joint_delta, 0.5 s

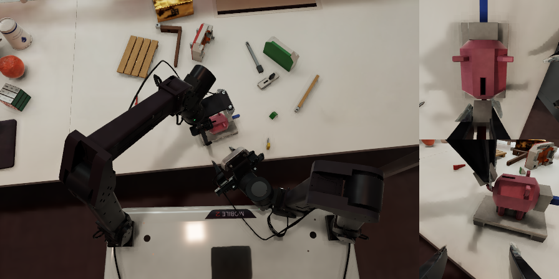R joints 72 106 18 68 33 10, 203 11 46, 75 58 -32, 61 -79 1, 60. L joints -36 101 78 -54 6 34, 292 70 88, 7 -23 -97, -94 -33 1, 18. Camera -36 55 902, 33 0 -95, -3 -100 -1

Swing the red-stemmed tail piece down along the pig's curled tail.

R500500500500500500501 L522449413603552514482
